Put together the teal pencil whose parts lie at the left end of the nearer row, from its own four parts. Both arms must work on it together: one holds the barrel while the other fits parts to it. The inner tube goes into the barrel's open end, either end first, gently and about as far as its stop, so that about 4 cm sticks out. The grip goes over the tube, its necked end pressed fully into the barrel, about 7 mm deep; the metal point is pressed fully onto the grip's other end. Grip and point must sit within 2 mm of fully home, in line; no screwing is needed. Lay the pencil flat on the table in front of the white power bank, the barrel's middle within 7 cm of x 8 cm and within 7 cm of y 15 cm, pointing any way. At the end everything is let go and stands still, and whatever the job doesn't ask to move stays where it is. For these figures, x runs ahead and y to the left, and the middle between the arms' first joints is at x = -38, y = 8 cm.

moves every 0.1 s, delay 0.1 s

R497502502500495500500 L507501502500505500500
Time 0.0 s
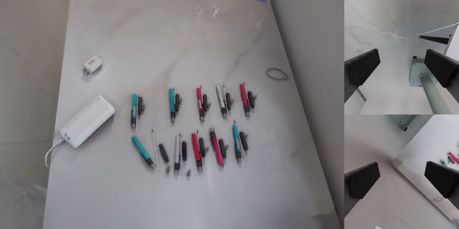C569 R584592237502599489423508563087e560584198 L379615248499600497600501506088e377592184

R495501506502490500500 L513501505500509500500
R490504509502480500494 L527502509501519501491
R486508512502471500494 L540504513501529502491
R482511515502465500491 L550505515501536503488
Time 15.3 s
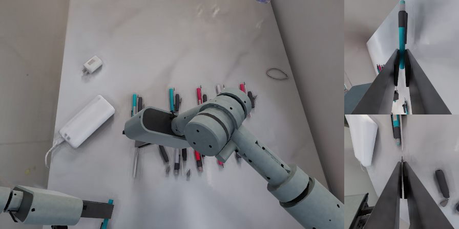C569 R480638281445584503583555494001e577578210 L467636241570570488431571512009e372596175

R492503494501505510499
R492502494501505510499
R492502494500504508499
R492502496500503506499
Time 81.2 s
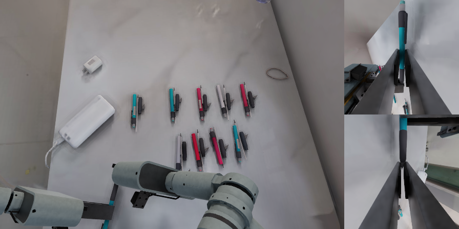C569 R470637261431571511430430512004e580595186 L468636240570570487431571512009e372596175

R499500497
R499500497
R499500497
R499500497
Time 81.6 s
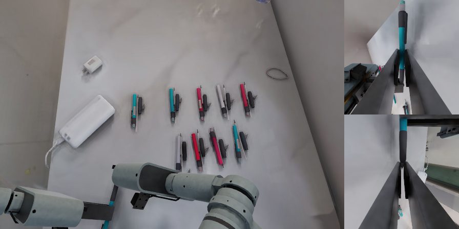C569 R470637260431571512430430512004e581596185 L468636240570570487431571512009e372596175

R499499496
R500500500
R500500500
hold
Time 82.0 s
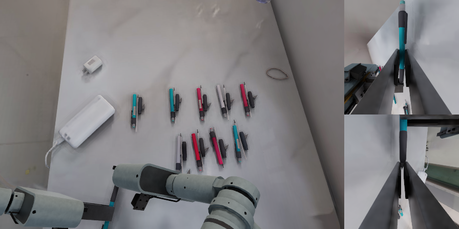C569 R471637260431571512430430512004e581596185 L468636240570570487431571512009e372596175

hold
hold
hold
hold
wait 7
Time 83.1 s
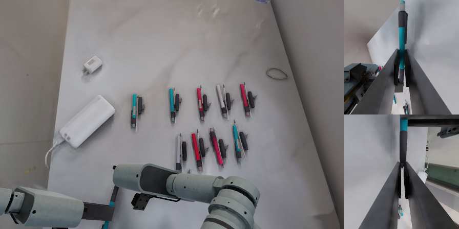C569 R471637260431571512430430512004e581596185 L468636240570570487431571512009e372596175

hold
hold
R500500499500500500514
R500500499500500500505
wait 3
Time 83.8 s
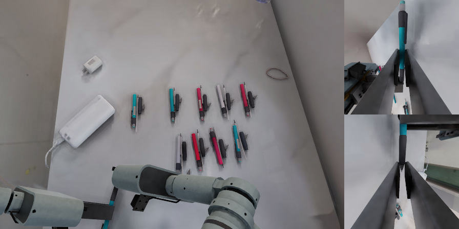C569 R471636259431571512430430512008e581596185 L468636240570570487431571512009e372596175

hold
hold
R501499500500500500514
R501499500500500500514
R504496500500500500508
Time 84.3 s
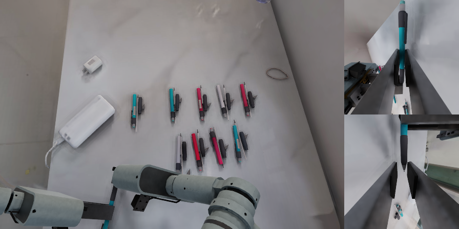C569 R471636259431571512430430512019e581596185 L468636240570570487431571512009e372596175

R507492500500500500505
R507493500
R505495500
R503497500
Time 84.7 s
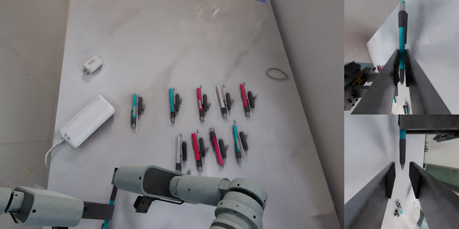C569 R472634259431571511430430512026e582596185 L468636240570570487431571512009e372596175

hold
hold
hold
R506497504500500498500
R511494508499499496500
